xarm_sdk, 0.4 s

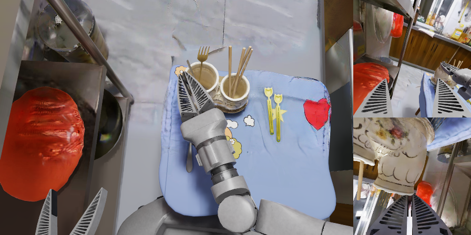R 626 55 176, 90 41 -16, -44 86 -26, 8. L 333 257 230, 92 -1 -38, 11 -95 30, 119. Camera 374 3 857, 22 9 -97, 9 -99 -7
right.set_servo_cartesian([625.8, 54.6, 175.6, -121.7, 72.5, -95.8])
right.set_gripper_position(54)
left.set_servo_cartesian([332.6, 257.3, 230.0, 141.9, -61.0, 41.2])
left.set_gripper_position(843)

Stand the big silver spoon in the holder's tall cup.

right.set_servo_cartesian([627.5, 56.4, 189.5, -121.4, 72.5, -95.5])
right.set_gripper_position(0)
